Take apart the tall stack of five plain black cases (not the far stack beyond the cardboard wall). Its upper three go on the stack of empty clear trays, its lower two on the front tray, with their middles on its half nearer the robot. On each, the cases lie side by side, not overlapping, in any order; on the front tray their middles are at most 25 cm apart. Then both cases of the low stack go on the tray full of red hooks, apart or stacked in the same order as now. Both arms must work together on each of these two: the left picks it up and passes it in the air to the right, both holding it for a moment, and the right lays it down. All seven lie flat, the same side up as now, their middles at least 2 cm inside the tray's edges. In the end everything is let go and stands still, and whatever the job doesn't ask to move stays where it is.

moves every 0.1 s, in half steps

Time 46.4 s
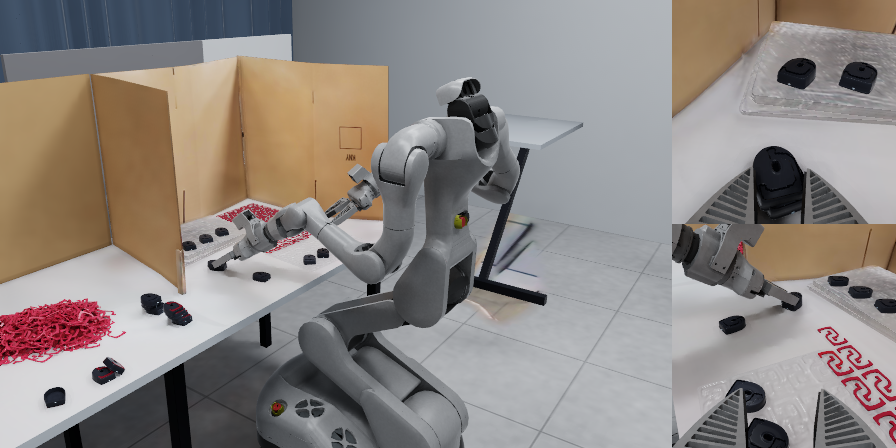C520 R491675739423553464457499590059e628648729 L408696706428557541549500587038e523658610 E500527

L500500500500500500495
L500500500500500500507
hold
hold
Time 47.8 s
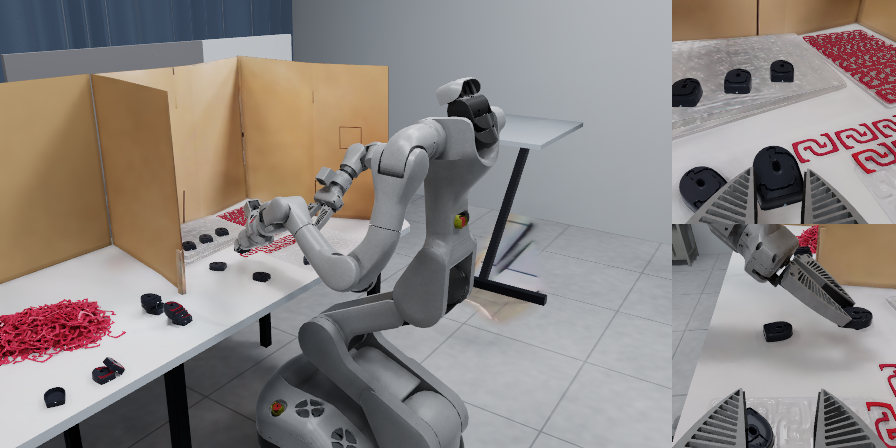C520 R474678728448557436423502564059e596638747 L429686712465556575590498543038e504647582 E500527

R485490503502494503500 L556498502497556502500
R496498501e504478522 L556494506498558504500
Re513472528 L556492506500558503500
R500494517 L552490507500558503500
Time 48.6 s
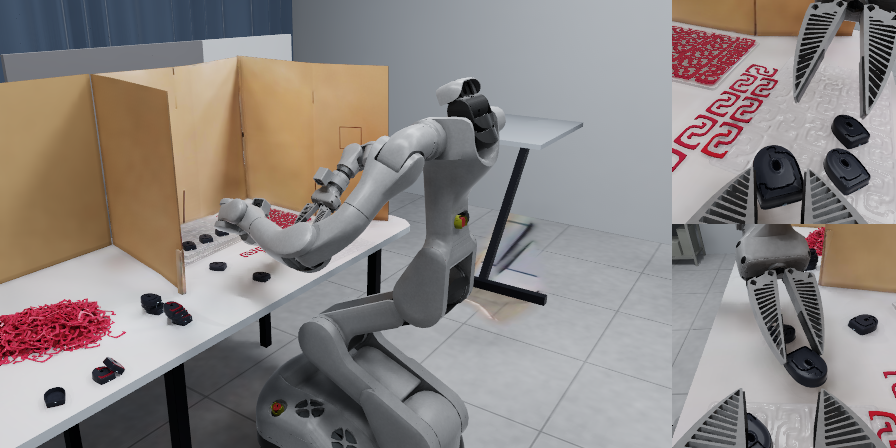C520 R473678727449557435422501562059e596633752 L458685715534557575592497461038e480625582 E500527

R498492514 L536476516504548505500e443450571
R500496503 L528476519504540502500e452450567
R502500499 L505476511504522502500
R500502497 L497478512504510502500
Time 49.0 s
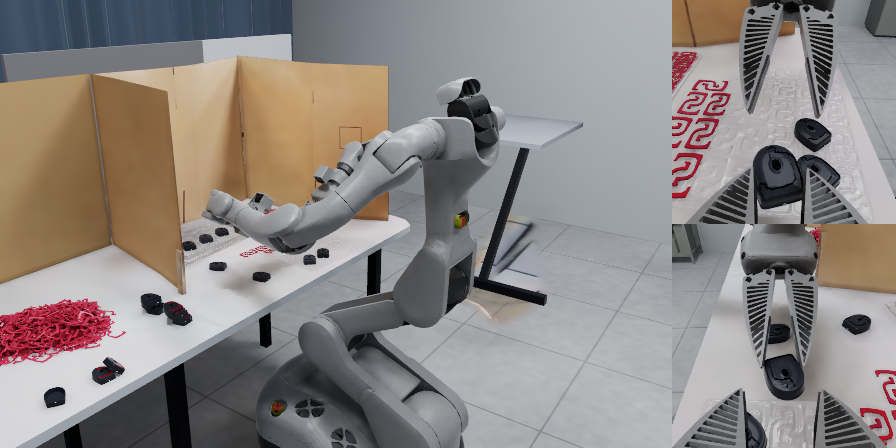C520 R473677728449557436422501563059e596632753 L464683717549557566580499440037e472618593 E500527

Re506478518 L506492505501506502500
Re507476520 L508498504500506500500e483470510
R497492512 L504500502e485470506
L481490501
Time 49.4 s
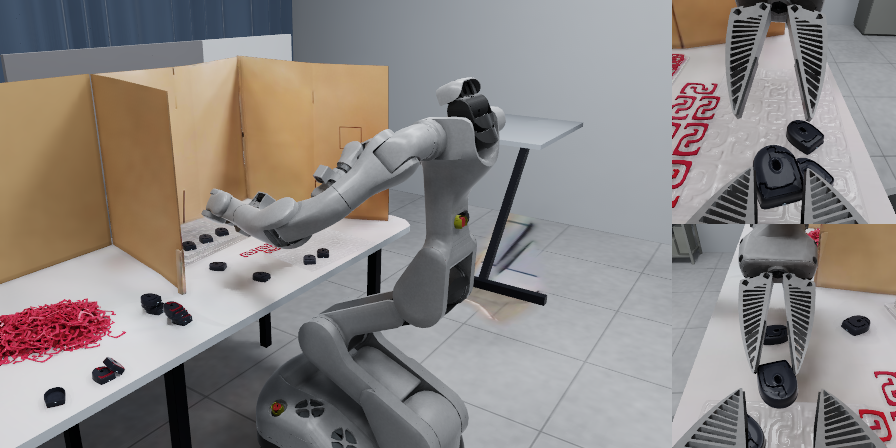C520 R472677729449557436422500563059e597629755 L466683717552557564578499437037e470615595 E500527

R502504496 L491492501
R502504499
hold
hold
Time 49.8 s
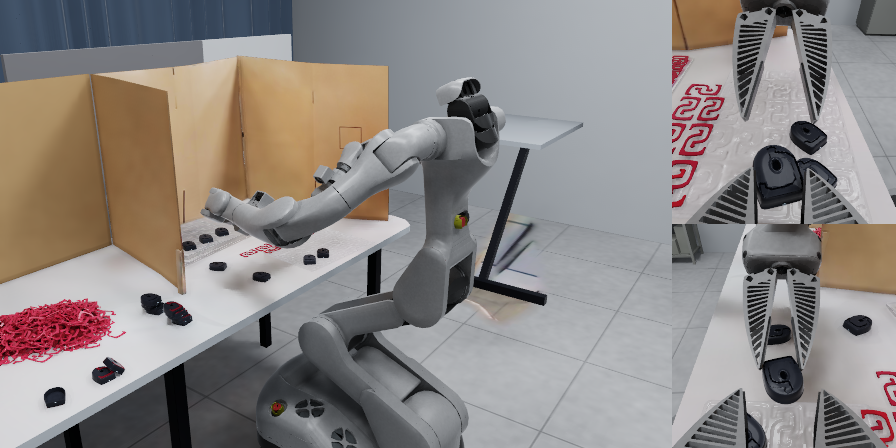C520 R473677728449557436422501562059e597629755 L465682718552557564578499438037e470614595 E500527

hold
hold
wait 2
R492510489
R485520479
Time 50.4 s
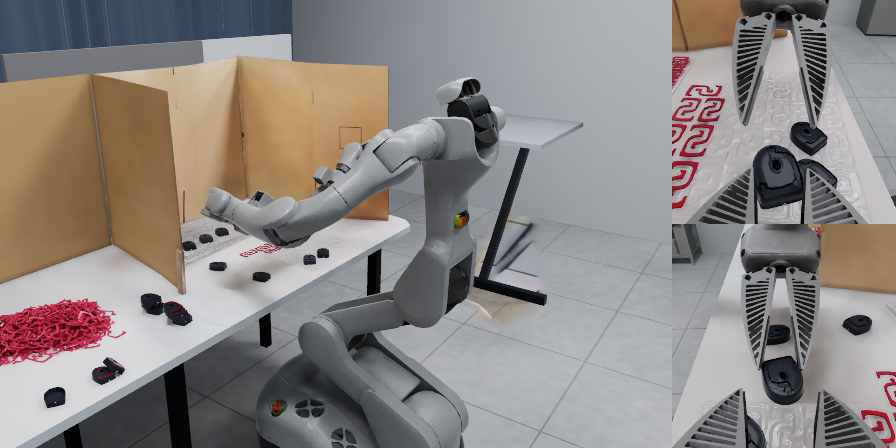C520 R471678727449557436422501563059e597629755 L465682718552557564578499438037e470614595 E500527

R480526472
R477528472
R481524474
R485520479e486500498
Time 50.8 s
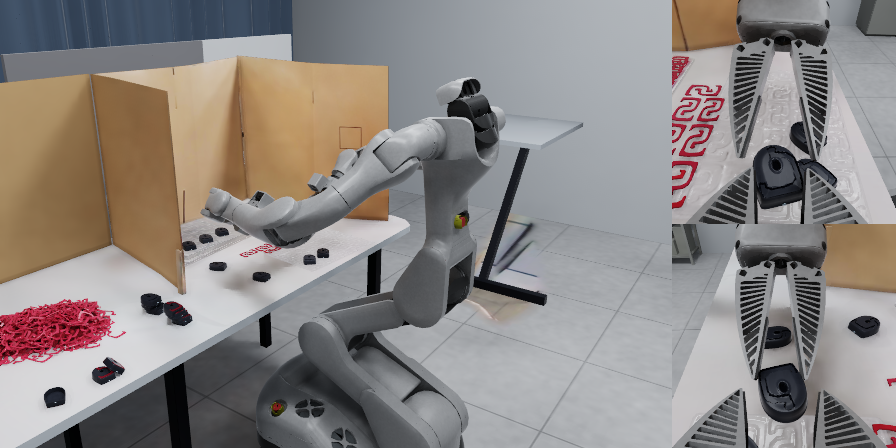C520 R468683722449557435422501563059e594631753 L465682718552557564578499438037e470614595 E500527

R493514490502500499495e492494503
R494498499500500500495
R498496501500500500493
R502500499500500500493
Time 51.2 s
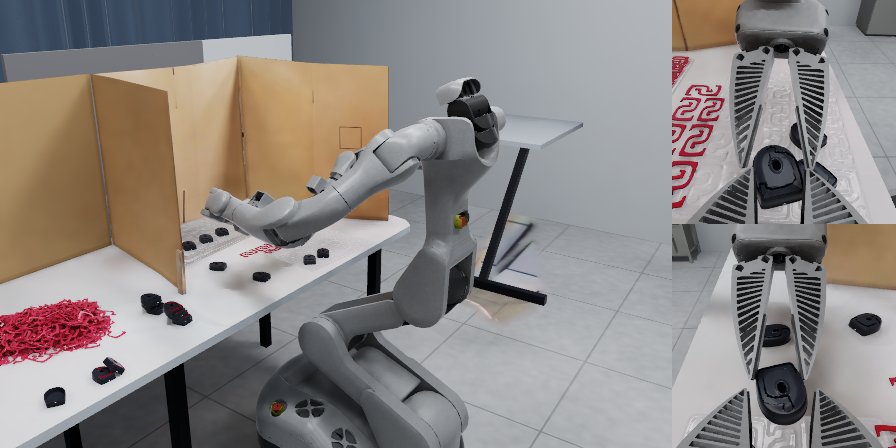C520 R467684722449557436422501563050e593631753 L465682718552557564578499438037e470614595 E500527

R500500497500498500493
R500500497500500500493
R502500499500500500493
R501502502500500500493
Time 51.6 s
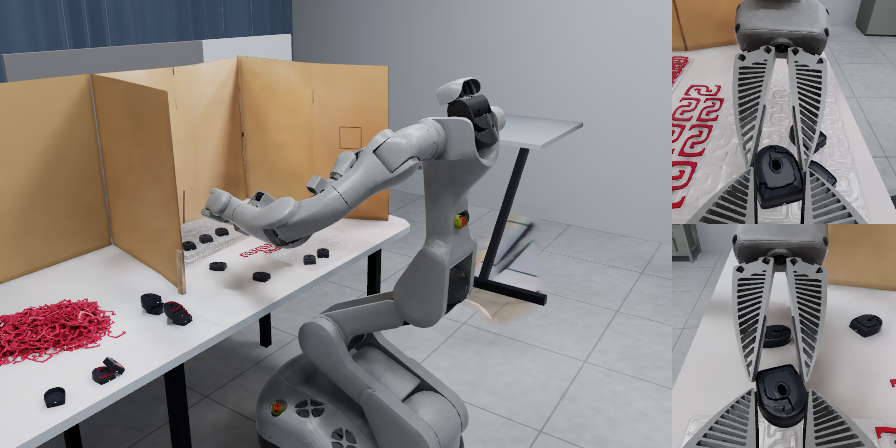C520 R467684721449557436422501563039e593631753 L465682718552557564578499438037e470614595 E500527

R500502500499500498493
R502500499500500500493
R502500499500500500493
R502500499500500500495
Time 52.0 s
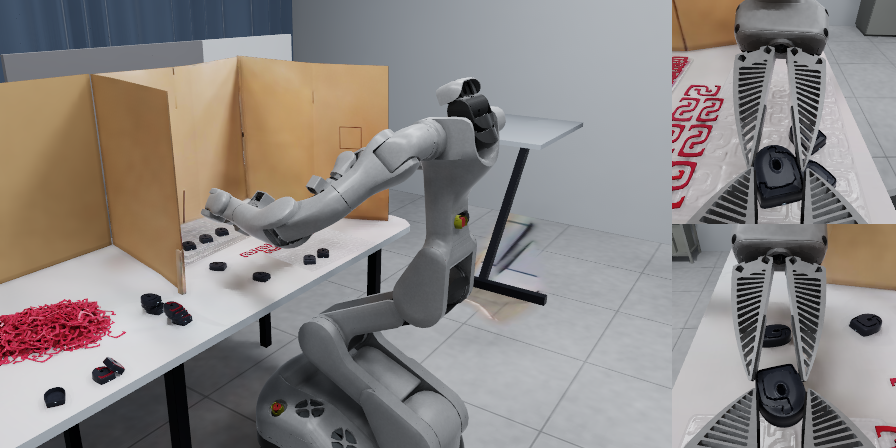C520 R467684721449557436422501563037e593631753 L465682718552557564578499438037e470614595 E500527

R500500500500500500507
hold
hold
hold
hold
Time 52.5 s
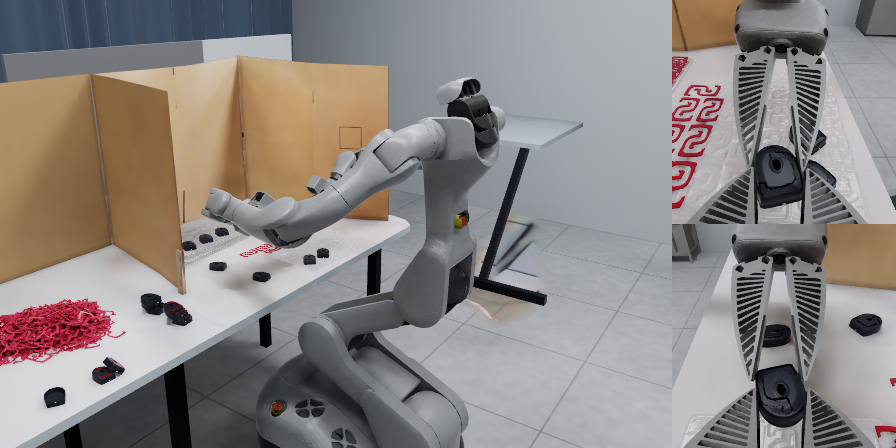C520 R467684721449557436422501563037e593631753 L465682718552557564578499438037e470614595 E500527

L498500501500500500519
L498500501500500500519
R505488528500504500500 L478488484501490502512
R508476556500510500500 L459476468501480502500e498464440
